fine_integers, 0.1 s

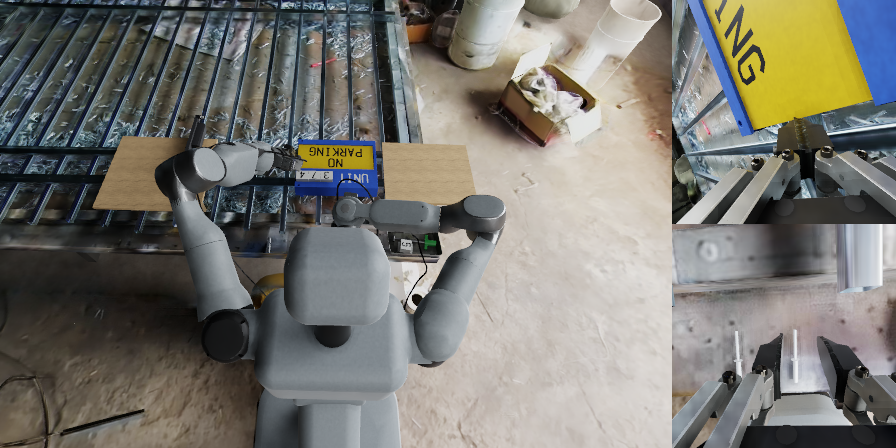R 453 -40 43, 26 -1 -96, -5 -100 0, 30. L 744 147 125, 66 -28 -70, -64 28 -71, 0. Camera -197 8 1206, 51 -1 -86, 2 -100 3
45340,-3991,4287,31065,-784,4149,3046,74443,14730,12463,-14070,21384,-8973,0

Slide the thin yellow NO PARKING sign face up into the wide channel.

45362,-4035,4296,31076,-796,4136,2956,74409,14218,12354,-14097,21390,-8997,0
